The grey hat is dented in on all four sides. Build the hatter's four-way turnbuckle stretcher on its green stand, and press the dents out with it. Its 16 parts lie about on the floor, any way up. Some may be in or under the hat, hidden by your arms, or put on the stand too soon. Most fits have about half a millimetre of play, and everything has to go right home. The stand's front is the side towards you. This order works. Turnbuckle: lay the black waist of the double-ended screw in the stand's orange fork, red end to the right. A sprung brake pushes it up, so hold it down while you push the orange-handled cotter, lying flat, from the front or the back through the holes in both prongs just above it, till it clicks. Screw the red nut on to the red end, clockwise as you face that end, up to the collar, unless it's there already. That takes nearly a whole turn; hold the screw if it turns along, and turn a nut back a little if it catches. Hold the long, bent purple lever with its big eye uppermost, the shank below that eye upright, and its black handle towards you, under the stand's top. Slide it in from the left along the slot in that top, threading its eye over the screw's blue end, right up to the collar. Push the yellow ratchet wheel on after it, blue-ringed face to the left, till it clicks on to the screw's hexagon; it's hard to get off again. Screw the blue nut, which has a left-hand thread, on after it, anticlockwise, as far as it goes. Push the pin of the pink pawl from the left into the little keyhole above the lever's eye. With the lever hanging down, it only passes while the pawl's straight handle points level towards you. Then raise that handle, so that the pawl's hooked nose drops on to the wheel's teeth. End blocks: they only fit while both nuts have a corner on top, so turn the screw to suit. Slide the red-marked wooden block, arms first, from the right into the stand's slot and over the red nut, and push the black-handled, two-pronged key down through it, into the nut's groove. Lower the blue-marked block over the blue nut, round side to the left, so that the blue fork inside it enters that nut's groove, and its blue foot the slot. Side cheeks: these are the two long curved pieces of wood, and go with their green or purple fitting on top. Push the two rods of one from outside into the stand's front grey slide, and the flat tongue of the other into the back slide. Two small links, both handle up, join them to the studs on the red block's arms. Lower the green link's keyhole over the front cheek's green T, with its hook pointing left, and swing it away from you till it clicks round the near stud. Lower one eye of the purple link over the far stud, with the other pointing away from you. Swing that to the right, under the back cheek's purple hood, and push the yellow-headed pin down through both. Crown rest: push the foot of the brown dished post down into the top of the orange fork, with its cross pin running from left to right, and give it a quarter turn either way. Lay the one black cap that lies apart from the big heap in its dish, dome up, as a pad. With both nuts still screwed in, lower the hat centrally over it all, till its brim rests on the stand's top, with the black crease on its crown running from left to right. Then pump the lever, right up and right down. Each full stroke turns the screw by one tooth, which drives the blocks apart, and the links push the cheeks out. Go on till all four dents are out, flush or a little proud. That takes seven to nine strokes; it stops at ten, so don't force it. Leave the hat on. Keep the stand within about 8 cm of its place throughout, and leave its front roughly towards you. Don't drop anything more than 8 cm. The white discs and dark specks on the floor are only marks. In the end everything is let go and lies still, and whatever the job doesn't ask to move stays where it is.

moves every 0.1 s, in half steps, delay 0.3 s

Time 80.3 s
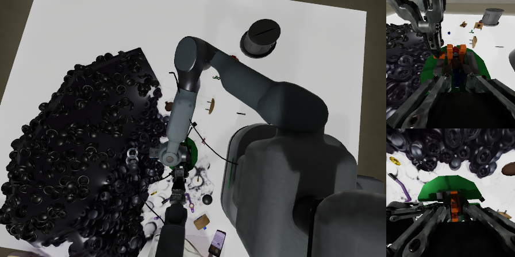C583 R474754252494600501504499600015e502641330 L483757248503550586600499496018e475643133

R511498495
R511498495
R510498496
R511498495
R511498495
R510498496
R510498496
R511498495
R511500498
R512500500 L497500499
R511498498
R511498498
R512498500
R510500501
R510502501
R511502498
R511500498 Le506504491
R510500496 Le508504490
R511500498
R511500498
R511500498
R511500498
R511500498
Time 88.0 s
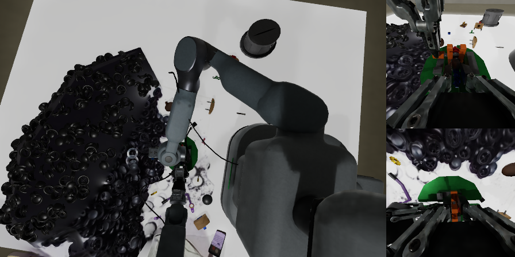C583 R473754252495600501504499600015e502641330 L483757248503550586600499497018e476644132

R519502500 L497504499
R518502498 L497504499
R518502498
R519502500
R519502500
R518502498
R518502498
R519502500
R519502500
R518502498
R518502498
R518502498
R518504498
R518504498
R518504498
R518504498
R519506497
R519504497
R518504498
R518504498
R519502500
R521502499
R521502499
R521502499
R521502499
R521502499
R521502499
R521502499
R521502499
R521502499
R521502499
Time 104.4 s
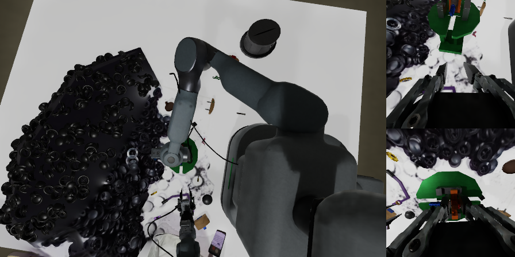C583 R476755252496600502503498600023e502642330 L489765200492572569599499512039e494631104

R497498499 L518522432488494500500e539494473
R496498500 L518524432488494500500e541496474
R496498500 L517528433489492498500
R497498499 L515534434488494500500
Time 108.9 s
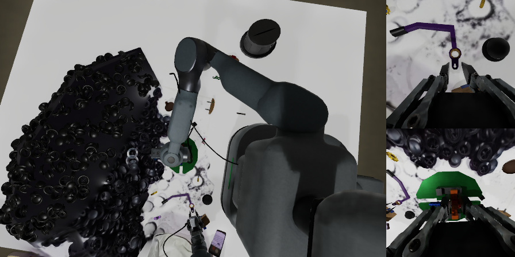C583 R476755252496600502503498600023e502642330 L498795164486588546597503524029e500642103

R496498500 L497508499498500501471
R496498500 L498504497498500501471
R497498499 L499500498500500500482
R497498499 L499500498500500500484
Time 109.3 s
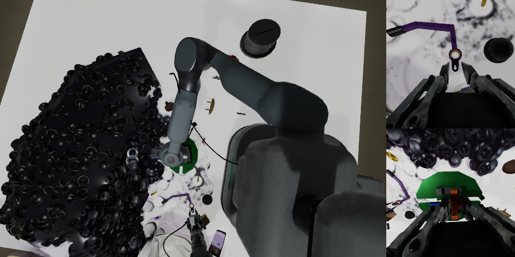C583 R476755252496600502503498600023e502642330 L498797165486588546597503524023e500644104

R496498500 L499502498500500500484
R496498500 L499502498500500500484
R497498499
R497498499
R496498500
R496498500
R497498499
R497498499
R496498500
R496498500
R497498499
R497498499
R496498500
R496498500
R497498499
R497492499 L499470498
R497486499 L500440500498504501490
R497486499 L502448511
R496486500 L500464526505516508490
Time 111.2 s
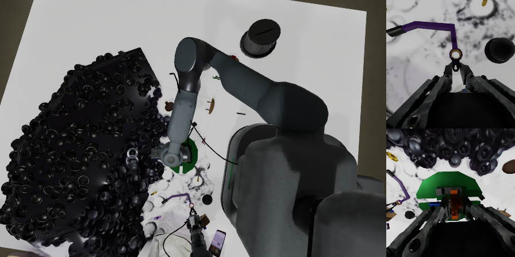C583 R476755252496600502503498600023e502642330 L497797164486588545597503524017e500643104

R497482499 L498472527504530514490
R496476498498498501500 L494474525503532517490
R498474497 L494478528503532517490e504492495
R499474498497496499500 L495480527503534517490e504494495
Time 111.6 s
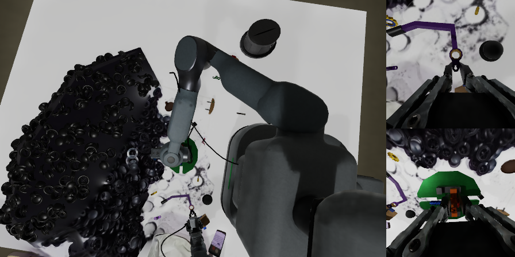C583 R477752252496600502503498600023e502641330 L497789165486588546599508515017e502637100

R500476496496492500500 L494480528505532518490
R498482497496492500500 L491480527505532518490
R501486494494492499500 L498482527503534517490
R500488493494492499500 L495480529503532519490
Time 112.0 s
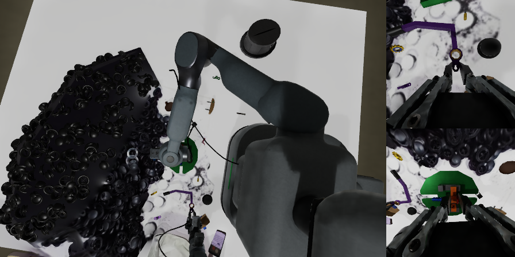C583 R477748252497600501500499600023e503638332 L496785169487585551597520491017e501635100

R498488494494492499500 L495480529503532519490
R498490494494492499500 L499480529505532518490
R498490497494492499500 L495480529506532520490e502496499
R500490496494490499500 L497480525505532518490e503496498
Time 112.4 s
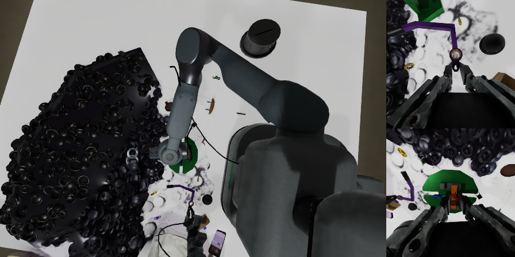C583 R478746251498600498494502600023e504636334 L494782173488583554589534468017e500634101

R498490497496492500500 L494480525505530518490
R500492496496492500500 L493480526504530521490
R501492494494492499500 L497480528504532521490
R500492496494492499500 L498480530507532522490
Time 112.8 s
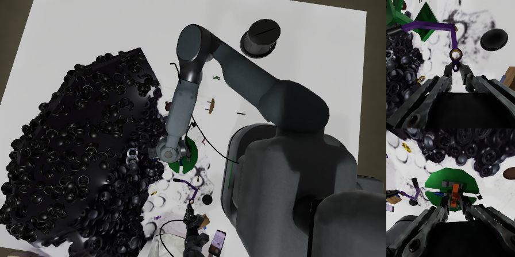C583 R478745251500600494488506599023e505635335 L493779177490580559573546449017e499633101

R498492497494492499500 L497480528507530522490
R498492497494492499500 L498484523504530521490
R496492498496492500500e490472499 L495482522502530522490
R496490498496492500500e486466497 L494482525503530524490e500496500
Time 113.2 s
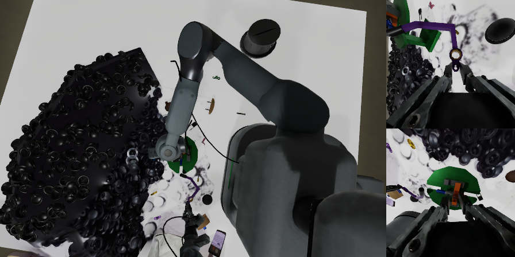C583 R479744250502600491482509598023e505634336 L491776181491577563551558437017e497632102

R497492499497490499500 L498480527505530523490e502498499
R501494497496490498500 L497478525507528522490
R501494497494492499500 L495478527508528523490
R497492499496492500500e489466498 L497482525506528525490
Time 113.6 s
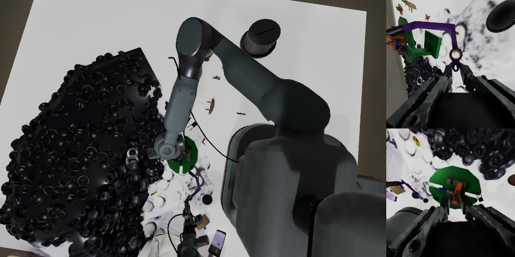C583 R479742249503599488477513596023e504630336 L490774184492575565528565429017e496632103

R499492498496492498500e483458492 L497484521503528524490
R496492498497492499500 L495482522503528524490
R497494499497492499500 L494480525506530525490
R499494498494492499500e489468493 L499482524506528525490
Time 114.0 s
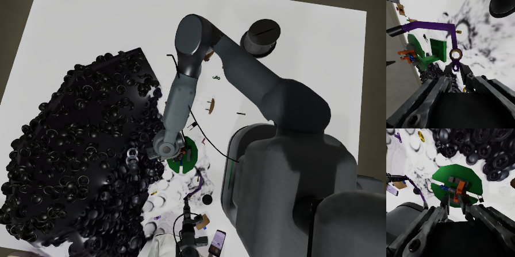C583 R480741248506599484470517594023e504626336 L489770189493571570497570429017e494631104

R497494499494492499500e486458490 L497484521504526526490
R497494502497492499500 L499484522504528526490
R500494500497492499500 L496482524505528527490e498500501
R499492498496492498500e487464487 L495484522505526527490e500500500
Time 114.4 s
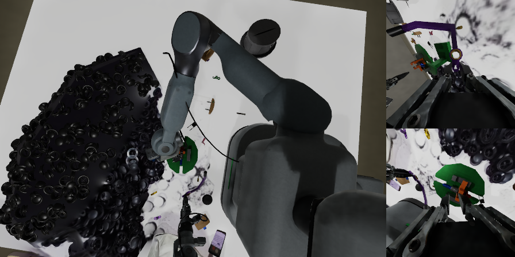C583 R481740247509598481464521591023e501621335 L487767194494568573470569434017e492631106

R499492498496492498500e482454483 L493484519505524527490
R494492502498490501500 L495484522504526526490
R498494501496492500500 L495482522504526526490
R501494497494492499500e489466486 L494482520505524527490
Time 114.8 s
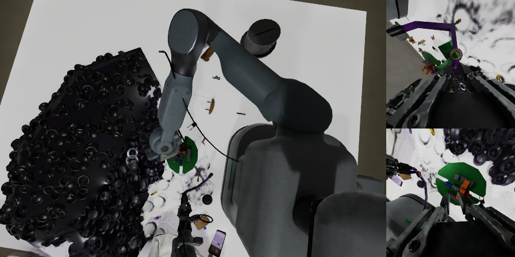C583 R482739247512597479459524588023e500616333 L486764198496564577444562445017e490631107

R499494498496492498500e482456476 L497484518507524529490
R495494503497490499500 L498486520507524529490
R497494502497492499500 L496486519505524527490e509506492
R500494500496494498500e487466480 L496484519504524528490e516506485
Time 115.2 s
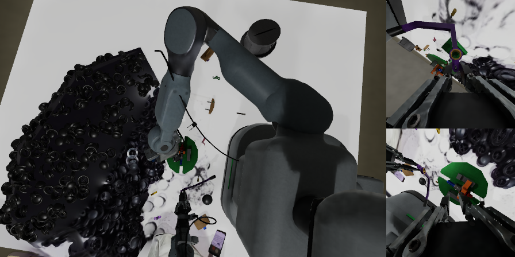C583 R482738246515596477454527584023e498611331 L485761202497560580424550459017e488630109

R500492496494492499500e485456472 L490482521505520530490
R495494503497490499500 L492480524508522531490
R498494501497492499500 L497482525508524528490
R499494498496492500500e489468476 L494484520507522529490e518512487
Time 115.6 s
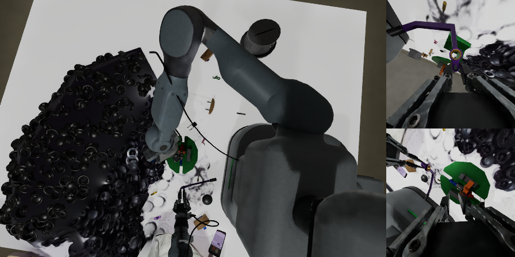C583 R483737245518595475449531580023e495605328 L483758205499557582409533476017e489631109

R501492497494492499500e484458467 L491484520506520532490e527514478
R498494504497490499500 L490482521508518531490
R497496502497492499500 L493482523508518528490
R499496498e488470470 L495490515503512517490
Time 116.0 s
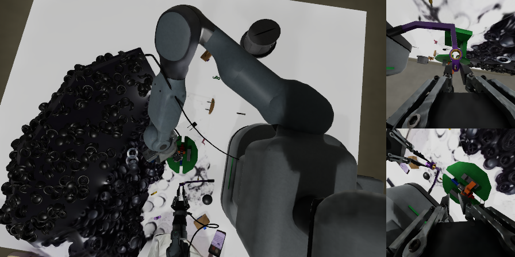C583 R484736245521594473444534576023e493600324 L483755210501553585401512493017e489632109

R496496498497498499500e485460457 L500494514501506509490e519512488
R496496505 L501494516502504506490e522516486
R496498505500498500500 L502492518503502505490
Re490476469 L505492518503504505490
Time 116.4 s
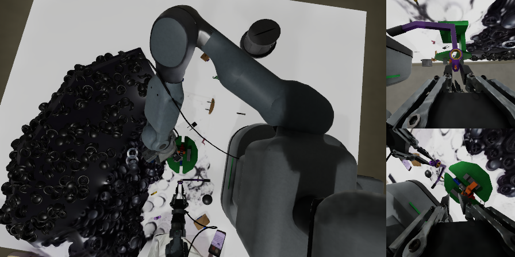C583 R484735244523593472441536572023e491596319 L481753213501550586400496504017e491634108

R497498499498496501500e489470460 L505492518502504503490
R496496505 L503492519502504503490e511510495
R498498504 L503494517500504504490e515512490
L503494508
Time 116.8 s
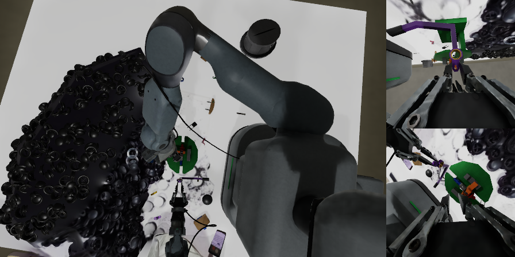C583 R484734244524593471440537571023e490591314 L481753215501549587400492505017e493636107

Re496492486 L503494505
Re496492486 L505494504
L505496504
L505496504
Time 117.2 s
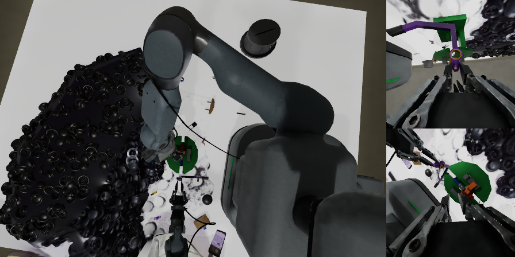C583 R484734245524593472440537571023e489589312 L481752217501549587401490507017e494638106

L502496503
L502496503
L502496503
L502496503
L502496503
L502496503
L501496502
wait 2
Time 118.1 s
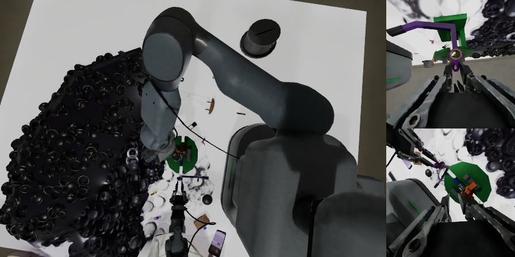C583 R484734245524593472439537570023e489588310 L481752217501549587401490507017e494638106

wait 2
L501504502504498500490
L501508502509498499490
L502510503
L497508507
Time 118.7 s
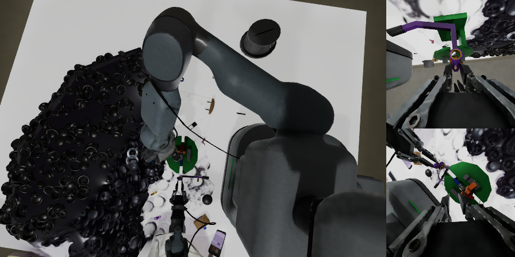C583 R484734245524593472439537570023e489588310 L481751218501548587401490507017e494638106

L496502517e512516497
L500500519e516518495
L501498521
L503498524
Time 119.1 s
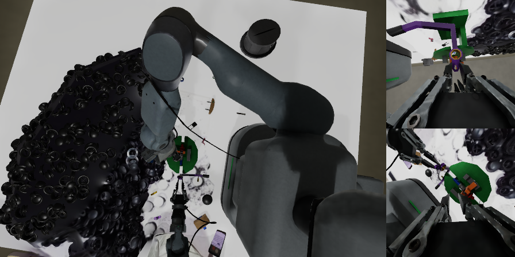C583 R484734245524593472439537570023e489588310 L482752219501546589401490506017e494640107

L503498531
L504498533
L504496528e507516503
L502498522e509516499
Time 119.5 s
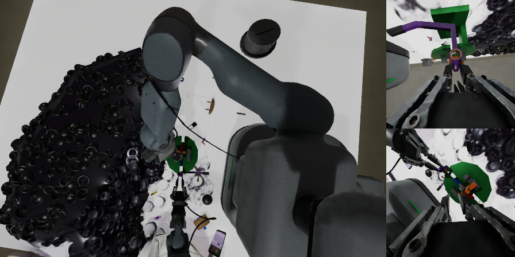C583 R484734245524593472439537570023e489588310 L482752223501546589401490506017e496643107

L502498518
L502500515
L502498518
L502498518
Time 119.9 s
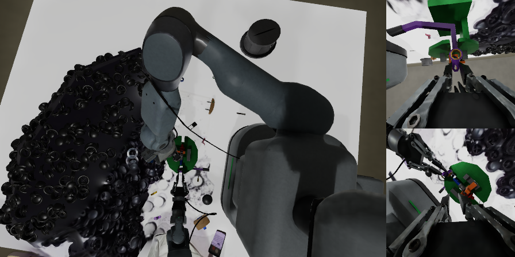C583 R484734245524593472439537570023e489588310 L482752228501546589401490506017e496645108

L502498518
L502498511
L500500504e508508497
Le508506497
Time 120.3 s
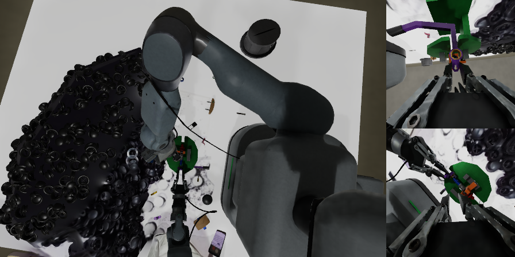C583 R484734245524593472439537570023e489588310 L482752231501546589401490506017e495646109

hold
hold
hold
L501500509
